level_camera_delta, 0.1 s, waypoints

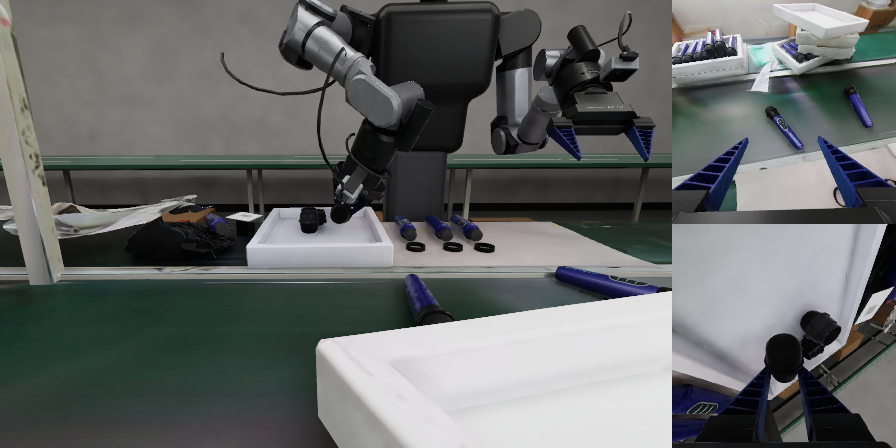R 18 184 830, -34 84 41, -85 -46 24, 38. L 476 43 620, -12 60 -79, -99 -1 15, 103. Camera 262, 0 26 97, 100 0 0

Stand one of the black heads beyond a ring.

R536490482479490488462
